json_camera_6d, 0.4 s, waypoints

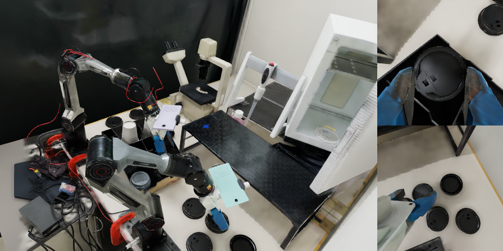R 111 316 925, 42 61 67, 29 60 -74, 95. L -86 112 1062, 34 80 50, -19 57 -80, 77. Camera 847, 12 -79 -60
{"right": {"position": [0.111, 0.316, 0.925], "rotation": [0.859, -0.506, -0.078, 0.289, 0.605, -0.742], "gripper": 0.095}, "left": {"position": [-0.086, 0.112, 1.062], "rotation": [0.922, -0.173, -0.348, -0.193, 0.573, -0.796], "gripper": 0.077}}

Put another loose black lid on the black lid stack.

{"right": {"position": [0.108, 0.340, 0.945], "rotation": [0.912, -0.410, 0.009, 0.280, 0.607, -0.743], "gripper": 0.096}, "left": {"position": [-0.089, 0.125, 1.070], "rotation": [0.929, -0.153, -0.336, -0.194, 0.572, -0.797], "gripper": 0.071}}
